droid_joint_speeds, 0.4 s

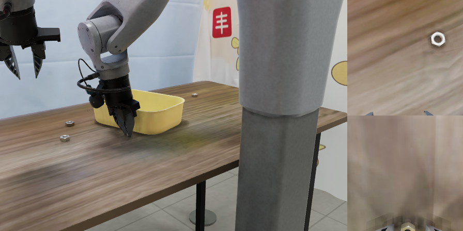R joints -5 -117 -56 -50 88 53 29, 350 111 13, -1 -19 -98, 100 -3 0, 18. L joints -21 10 35 -119 -72 54 -8, 350 339 186, 38 -18 -91, -43 -90 0, 29. Camera -381 589 337, 72 -62 -31, -65 -76 0

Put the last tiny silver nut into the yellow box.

[0.00, 0.01, 0.00, -0.01, 0.00, 0.00, -0.01, 1.00, 0.00, 0.00, 0.00, 0.00, 0.00, 0.00, 0.00, 0.62]
